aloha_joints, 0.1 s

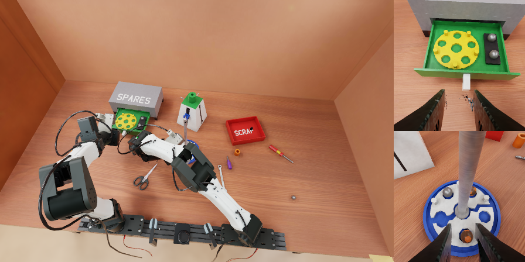R joints 60 146 121 -83 47 114, 325 54 65, 51 -56 -65, -73 -68 1, 26. L joints 21 82 38 -1 19 17, 359 339 116, 75 -4 -66, -5 -100 0, 30. Camera -132 -47 920, 55 3 -83, 9 -100 2
[0.374, 1.425, 0.659, -0.012, 0.328, 0.304, 0.32, 1.043, 2.542, 2.103, -1.450, 0.814, 1.988, 0.28]

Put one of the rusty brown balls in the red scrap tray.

[0.374, 1.425, 0.659, -0.012, 0.328, 0.304, 0.32, 1.046, 2.543, 2.100, -1.450, 0.813, 1.989, 0.29]
